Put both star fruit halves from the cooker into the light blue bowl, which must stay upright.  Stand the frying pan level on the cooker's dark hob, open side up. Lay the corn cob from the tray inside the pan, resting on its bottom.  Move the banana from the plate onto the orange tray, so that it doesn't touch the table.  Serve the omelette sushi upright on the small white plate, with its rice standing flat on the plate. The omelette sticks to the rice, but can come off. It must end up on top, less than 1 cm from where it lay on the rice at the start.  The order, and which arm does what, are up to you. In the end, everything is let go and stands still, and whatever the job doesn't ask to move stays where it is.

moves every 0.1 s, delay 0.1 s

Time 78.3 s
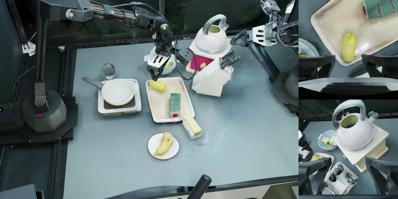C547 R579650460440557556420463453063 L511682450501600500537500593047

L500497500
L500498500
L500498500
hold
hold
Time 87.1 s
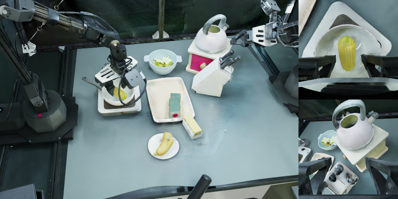C547 R579650460440557556420463453063 L477679428499600500582501557050

L541471456500536498500
L547481446500534498500
L549488444500531499500
L549494444500528499500
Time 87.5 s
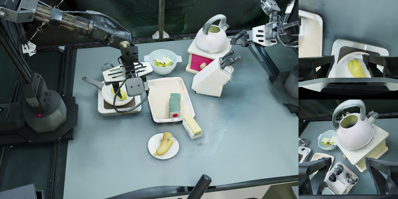C547 R579650460440557556420463453063 L490674413500600500597500523051

L550497444499527499500
L549503444499529498500
L549507444499531498500
L543513450499532498500
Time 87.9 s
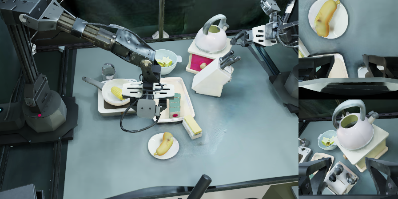C547 R579650460440557556420463453063 L508677392499600500598501482051

L537516458499532498500
L526515471499525498500
L518511482499518498500
L511503491499509498500
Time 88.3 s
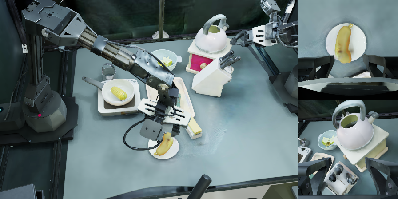C547 R579650460440557556420463453063 L515684384498600500590502456051

L507497495499504498500
L505494495
L505493495
L505493496
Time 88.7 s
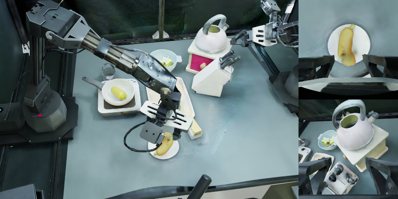C547 R579650460440557556420463453063 L515685383498600500589502454051

L505493496
L503494496
L502496498
L501497499
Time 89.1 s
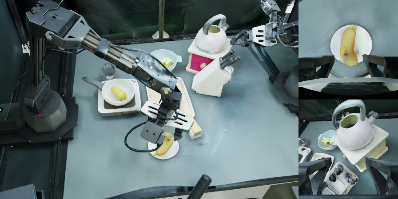C547 R579650460440557556420463453063 L516684382499600500588501453051

L501497500
L501498500
L501498500
L500498500
L501498500
hold
L498508501
L496518501
L495526502
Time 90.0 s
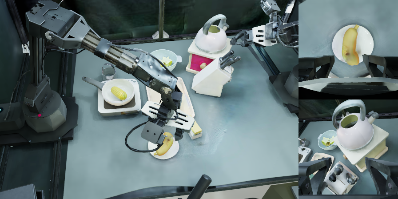C547 R579650460440557556420463453063 L517685382501600499588498453051

L494531502
L494531502
L495527502
L496521501
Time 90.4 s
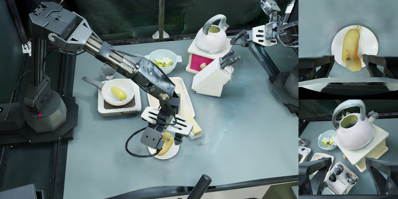C547 R579650460440557556420463453063 L518691382503600499588497453051

L496517501
L495514502
L496511501
L496510501
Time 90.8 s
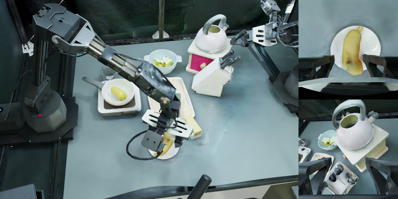C547 R579650460440557556420463453063 L518693382502600499588498453051

L496509501
L496509501
L496508501
L497507501
L497505501
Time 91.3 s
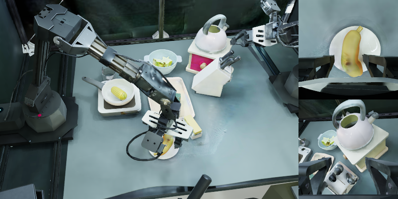C547 R579650460440557556420463453063 L517695382501600499588499453051

L497503501
L497502501
L498501500
hold
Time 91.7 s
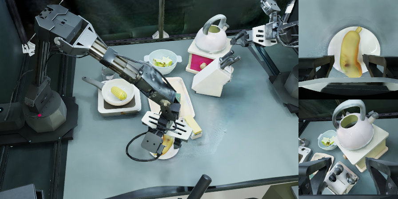C547 R579650460440557556420463453063 L517695382500600499588500453051

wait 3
L500500501500500499460
L501500500500500499460
L501499500500500499462
L501499500500500500469
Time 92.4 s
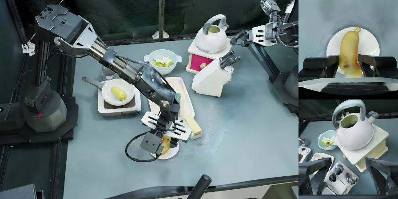C547 R579650460440557556420463453063 L517696382500600500588500453030

L501499500500500500470
L501499500500500499470
L502489501500496499490
L502480503500491500490
L501468518499483499490
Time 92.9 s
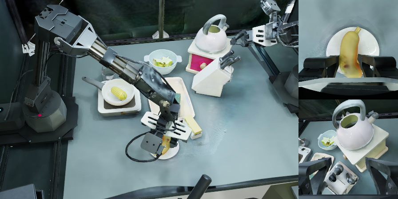C547 R579650460440557556420463453063 L515694383498600500591501458030

L502459533499477498490
L502462553499474497490
L500470566500475498490
L498480573500478498490
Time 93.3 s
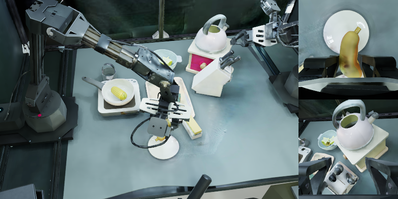C547 R579650460440557556420463453063 L516684397500600500598500482030

L495487574500481499490
L495492574500481499490
L495494574500481499490
L495499567500480499490
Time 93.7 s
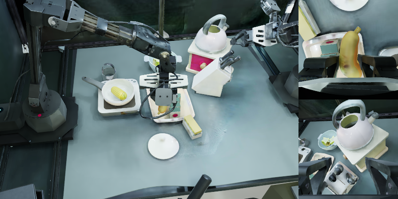C547 R579650460440557556420463453063 L514682422500600500600500506030

L497502560500479499490
L500505544500481499490
L502508530500484499490
L503505516500491499490
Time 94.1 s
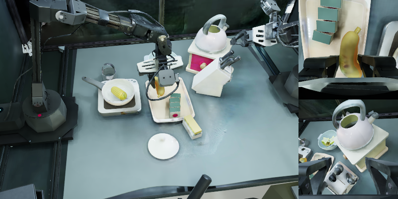C547 R579650460440557556420463453063 L512684438500600500596500529030

L503501508500496499490
L503499505
L504498504
L504498504
L504498504
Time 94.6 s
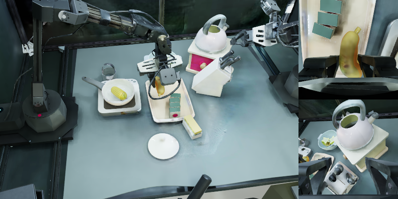C547 R579650460440557556420463453063 L512684439501600500595499530030

L502500504
L501500503
hold
hold
